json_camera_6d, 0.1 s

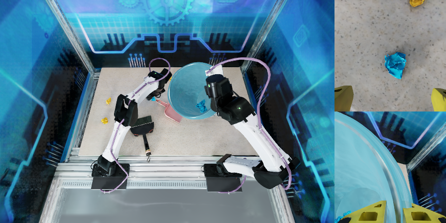R 225 -133 723, 24 -60 76, 90 -17 -41, 8. L -91 -112 1083, -26 18 95, 79 -52 31, 68. Camera 967, -1 -50 -87
{"right": {"position": [0.225, -0.133, 0.723], "rotation": [-0.377, -0.780, -0.500, 0.895, -0.168, -0.413], "gripper": 0.008}, "left": {"position": [-0.091, -0.112, 1.083], "rotation": [-0.551, -0.834, 0.007, 0.793, -0.522, 0.314], "gripper": 0.068}}

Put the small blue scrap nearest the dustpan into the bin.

{"right": {"position": [0.225, -0.133, 0.723], "rotation": [-0.378, -0.780, -0.499, 0.894, -0.169, -0.414], "gripper": 0.000}, "left": {"position": [-0.096, -0.103, 1.123], "rotation": [-0.547, -0.837, 0.015, 0.797, -0.516, 0.313], "gripper": 0.062}}
